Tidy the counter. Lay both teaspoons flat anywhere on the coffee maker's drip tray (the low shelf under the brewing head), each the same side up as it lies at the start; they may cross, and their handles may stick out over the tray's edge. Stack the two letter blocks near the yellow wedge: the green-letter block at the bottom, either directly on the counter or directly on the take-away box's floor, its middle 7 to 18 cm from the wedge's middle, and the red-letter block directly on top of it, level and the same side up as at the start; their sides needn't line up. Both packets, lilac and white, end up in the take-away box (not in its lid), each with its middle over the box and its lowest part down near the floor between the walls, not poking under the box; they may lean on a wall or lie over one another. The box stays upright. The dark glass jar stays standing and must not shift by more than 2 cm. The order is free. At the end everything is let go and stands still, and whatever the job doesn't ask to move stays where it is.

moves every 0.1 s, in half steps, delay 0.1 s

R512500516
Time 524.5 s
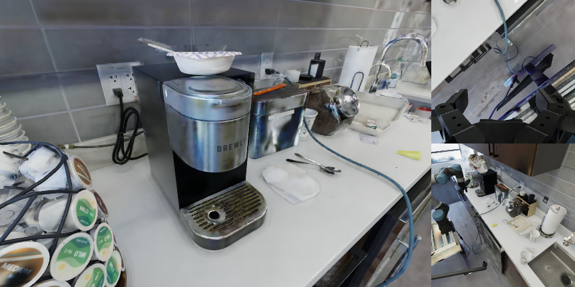C529 R629526330499600498599501487085

R522500532
R551500571500496500500
R569500599
R585506625500494500500
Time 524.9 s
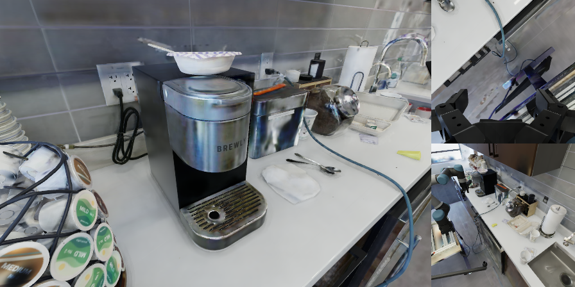C529 R634526338499600499599501488085

R582512631500494500500
R580522635500494500500
R576528635500494498500
R568538637500494498500
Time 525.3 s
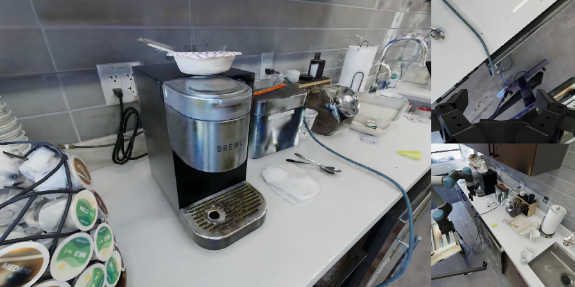C529 R648528361499600499600501492085

R562544639500494500500
R552554639500494500500
R548560637
R540570634500494500500
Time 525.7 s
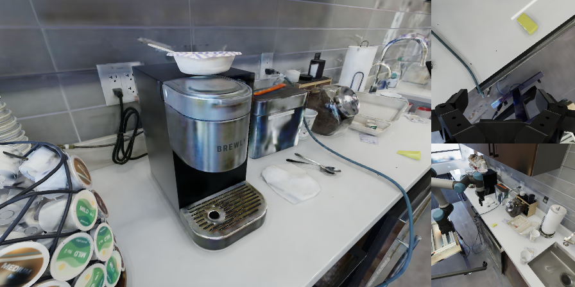C529 R659536386499600500600501496085

R536576634498494500500
R530580634500494500500
R528582634498494500500
R528582632500494500500
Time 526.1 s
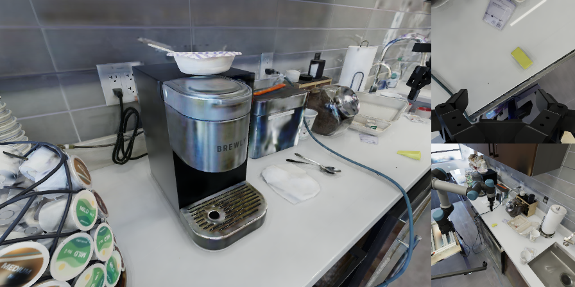C529 R665548410499600500600501499085

R528580632500494500500
R528582632500496500500
R530582632498494500500
R528584632
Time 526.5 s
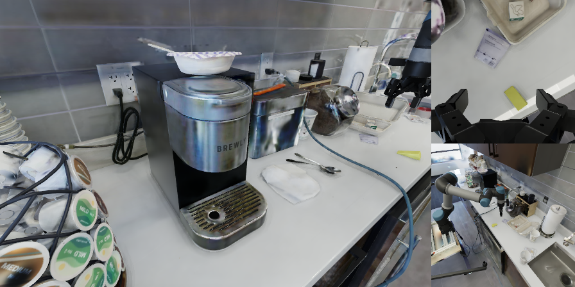C529 R669562435499600500600500503085

R528582630500494500500
R525574612
R523566594500496500500
R517546562
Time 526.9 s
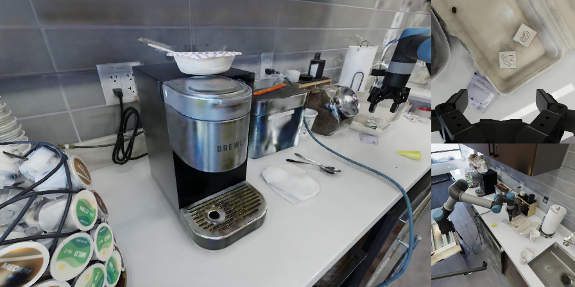C529 R674575457500600501600500506085

R511534542498498500500
R506518516
R504512506
R502508496
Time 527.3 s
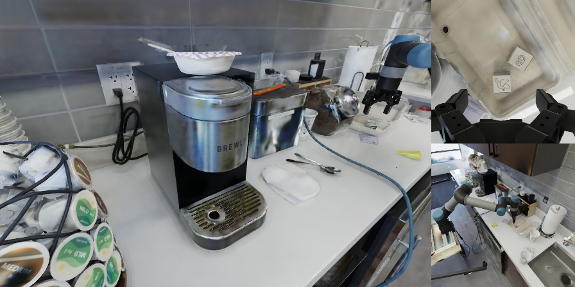C529 R675579465500600501600500507085

R502508496
R502508496
R502506498
R502504498
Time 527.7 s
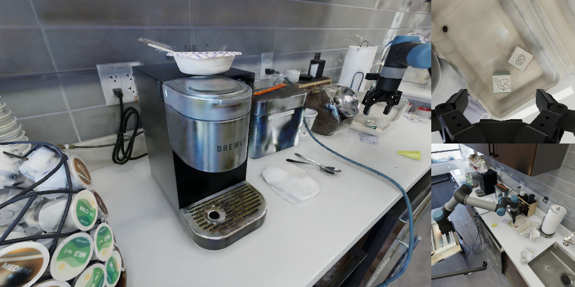C529 R676580464500600501600500507085

R502504498
hold
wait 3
R500520500500494500461
R498540498500490500461
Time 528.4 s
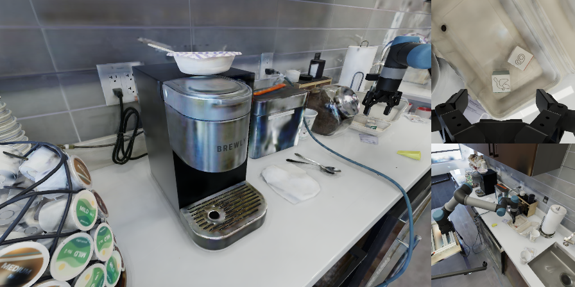C529 R676580464500600500600500507085

R498558498500490500462
R498562498500494500478
R498552500500496500494
R498540500
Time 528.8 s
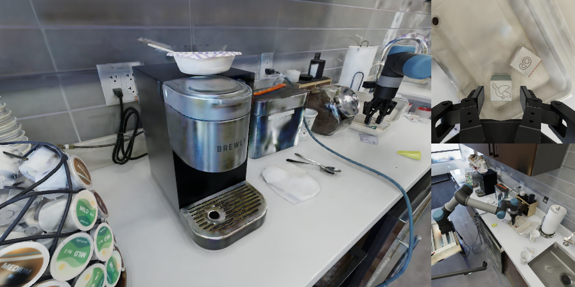C529 R676590464500600500599500512046

R498520500
R498510500
hold
hold
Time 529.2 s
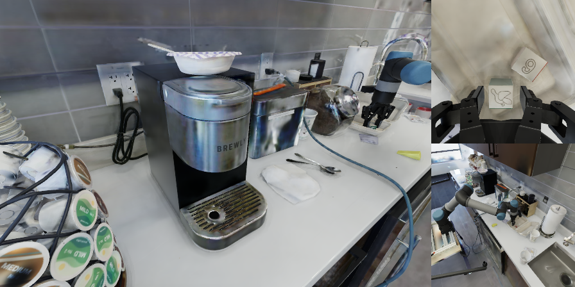C529 R676593464500600500599500513046

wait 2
R498502500500500500460
R498502500500500500460
R498502500500500500460
R500502500500500500471
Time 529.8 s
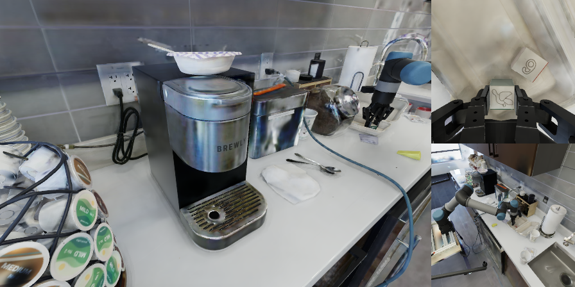C529 R676593464500600500599500513029

R500502500500500500472
R500502500500500500472
R500482498498500500472
R502464496
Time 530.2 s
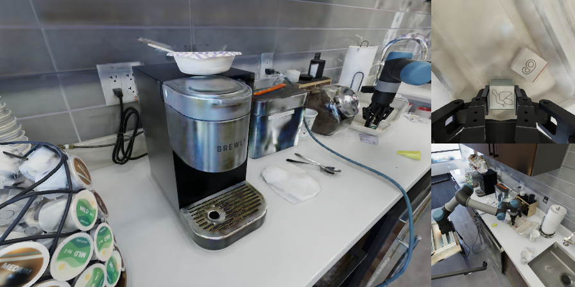C529 R676593464500600500599500513028

R522432472
R543410451
R571428419
R585464405
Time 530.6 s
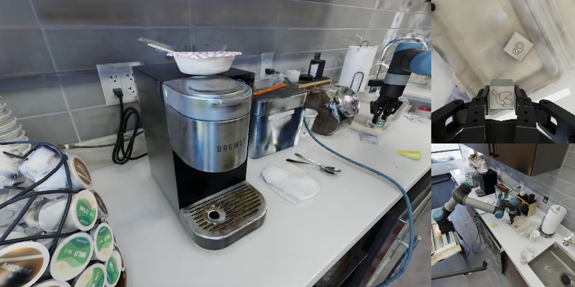C529 R680584458500600499599501513028

R581510409
R567526425
R538544458
R522546480
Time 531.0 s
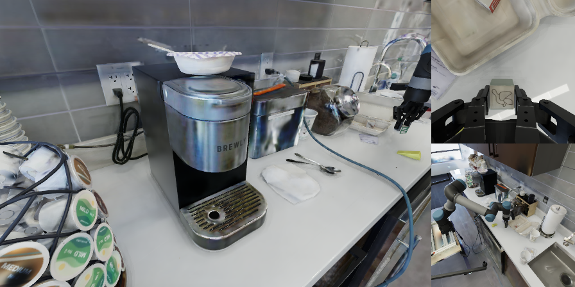C529 R692587443499600499599501513028

R508538500
R506528500
R506512500
R506504500
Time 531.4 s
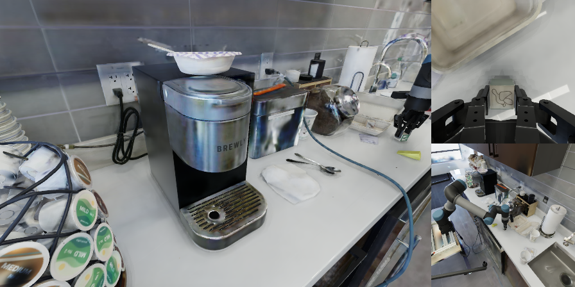C529 R693593442500600499599500513028

R504498500
R504496500
R504496500
R504496500
R504496500
R502496502
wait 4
R500498500502500500518
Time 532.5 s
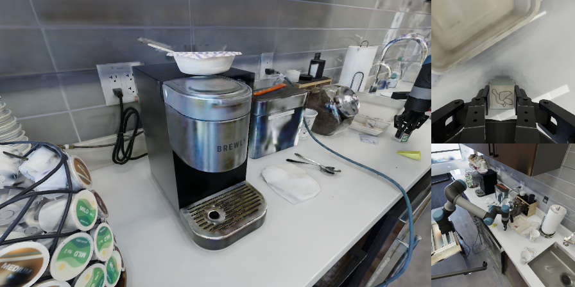C529 R694594442500600499599500513028

R500498500502500500518
R500498500502500500518
R500498500500500500512
hold
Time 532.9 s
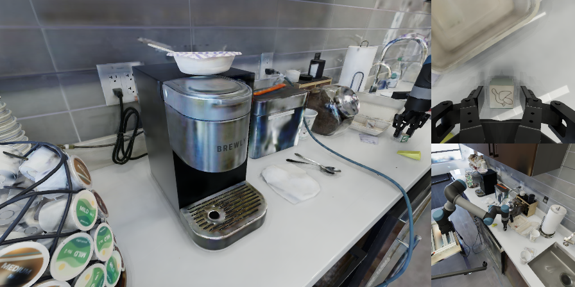C529 R694594442500600500599500513046

hold
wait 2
R498482504500504500500
R498464508500506500500
R485440544500526500500
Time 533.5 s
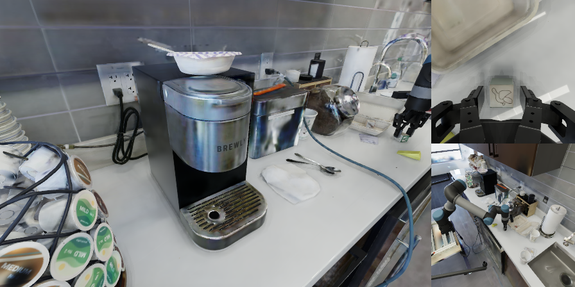C529 R694592442500600500599500512046

R471432576500544500500
R455444615500562500500
R450466627500564500500
R453498621500558500500
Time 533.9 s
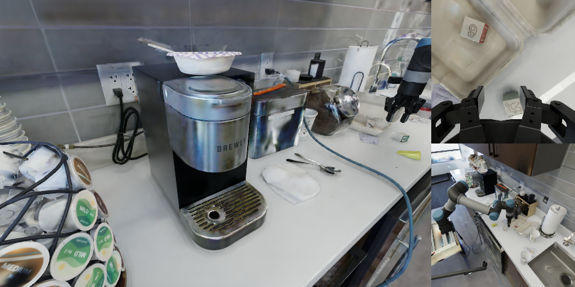C529 R689580456500600501599500484046

R459520602498548500500
R471530566498532500500
R479524546498520500500
R488516518498508500500
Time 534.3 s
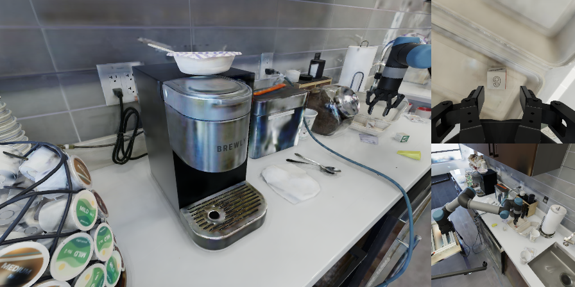C529 R684581473500600501590500457046

R492512508
R494510498
R496510500
R496510500
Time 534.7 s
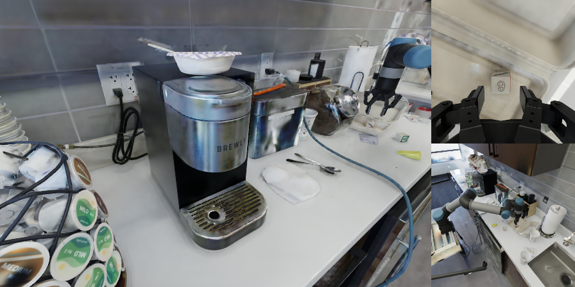C529 R683582475500600500589500455046

R498508500
R498504500
hold
hold
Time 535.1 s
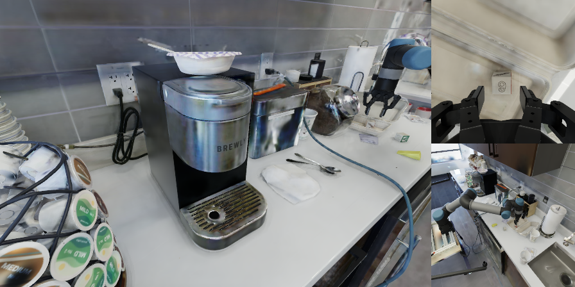C529 R682583475500600500589500455046

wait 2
R500516500
R498530500
R498546500
R500550500
R500544498
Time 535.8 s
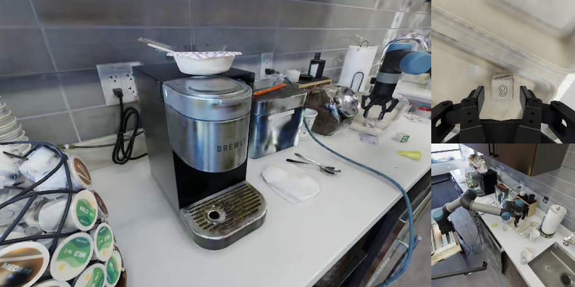C529 R682588475500600500589500455046

R500534498
R500518498
R502510500
hold
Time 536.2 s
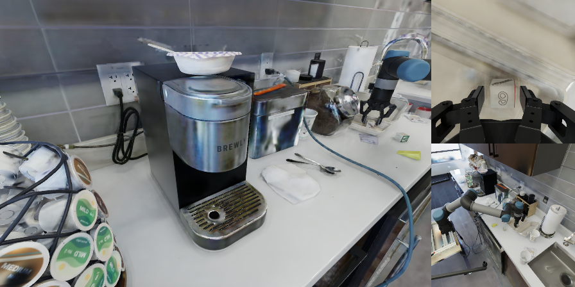C529 R682593475500600500589500455046

hold
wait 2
R500502500500500500460
R500502500500500500460
R500502500500500500460
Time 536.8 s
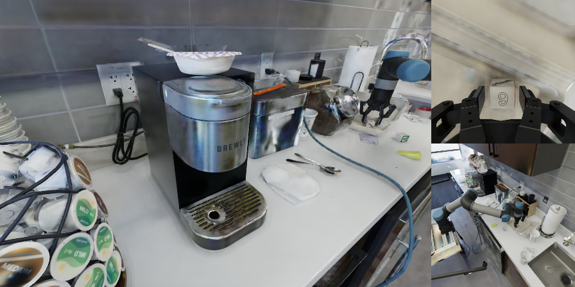C529 R682593475500600500589500455037

R500502500500500500471
R500502500500500500472
R500502498500500500472
R502486498
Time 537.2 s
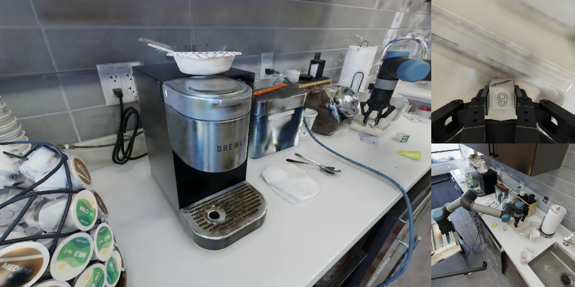C529 R682593475500600500589500455028

R502470496500498502490
R510448474500488500490
R519430452500478500490
R533432412502466500490
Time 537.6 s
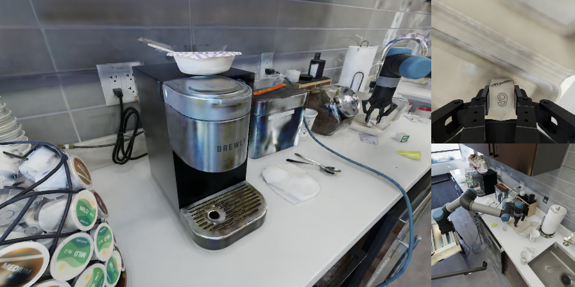C529 R683589472500600499591500459028

R541442390502460500490
R545456379502456500490
R543456391502458500490
R537468412502466500490
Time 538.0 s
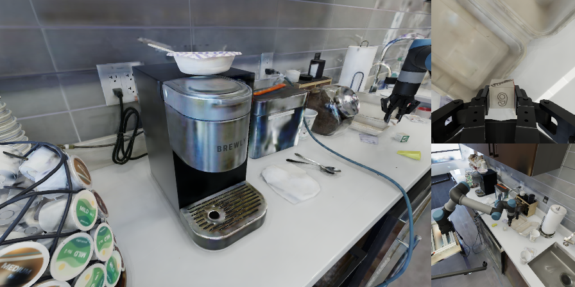C529 R689582453500600499598500482029

R529480430502474500490
R516496462502486500490
R510508482
R504504498
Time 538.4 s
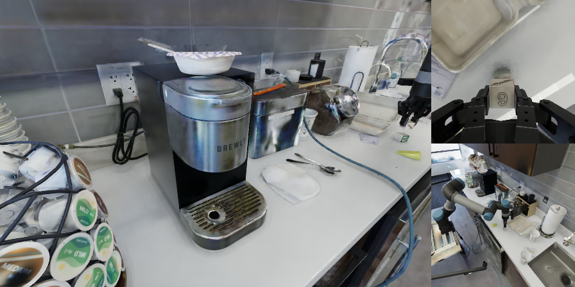C529 R694581442500600499600500497029

hold
R502494500
R502494500
R502494500
R500494500
R500496500
hold
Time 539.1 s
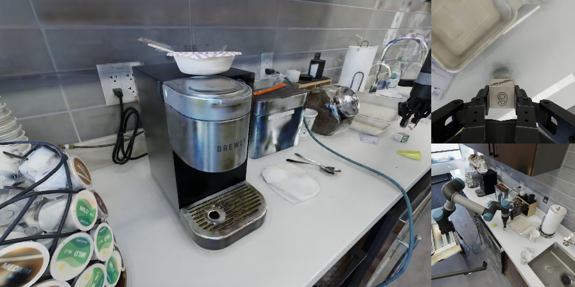C529 R694581442500600499600500497029

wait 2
R502510502
R502524504
R502532504
R502532502
R502522502
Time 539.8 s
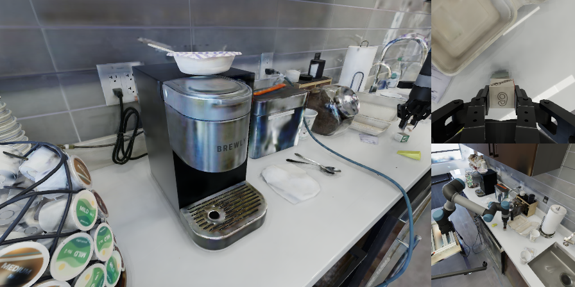C529 R694584442500600500600500497029

R500516500
R500510500
R500510500
R500508500
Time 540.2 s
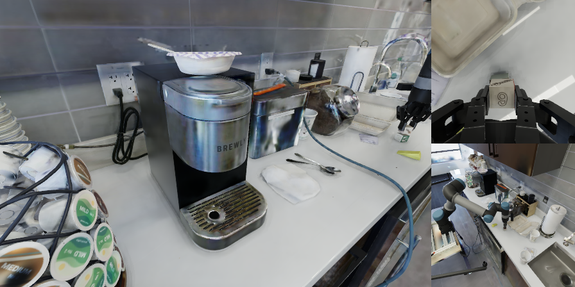C529 R695585442500600500600500497029

R500508500
R500504500
hold
hold
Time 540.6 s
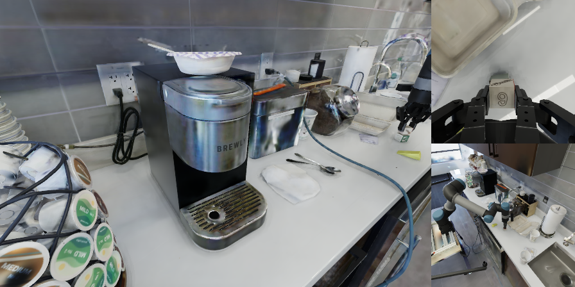C529 R695586442500600500600500497029

R500500500500500500518
R500500500502500500518
R500500500502500500518
R500498500500500500512
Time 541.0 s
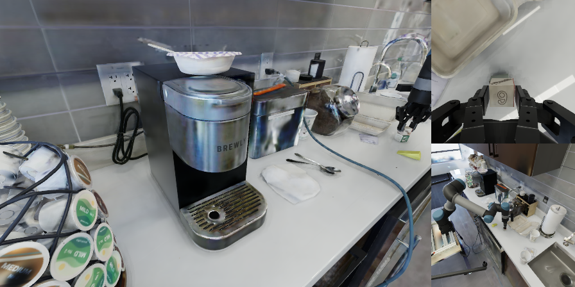C529 R694586442500600500600500497040

R500496500
hold
hold
hold
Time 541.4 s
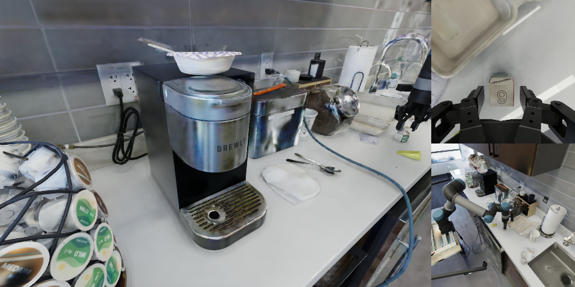C529 R695586442500600500600500497046

hold
R496480500498502500531
R494460500498504500531
R458444503484522506530
